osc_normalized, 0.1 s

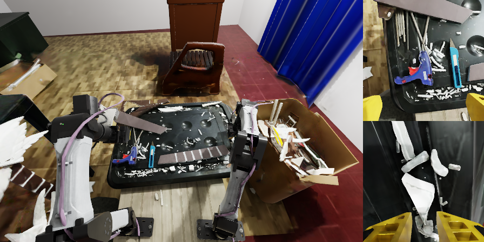R 425 -315 30, -1 0 -100, -5 -100 0, 24. L 276 243 253, 49 0 -87, 2 -100 1, 79. Camera -58 -45 754, 64 3 -77, 3 -100 -2

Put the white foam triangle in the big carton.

[-0.001, -0.002, 0.000, 0.000, 0.000, 0.000, 0.51, 0.000, 0.000, 0.000, 0.000, 0.000, 0.000, -0.69]
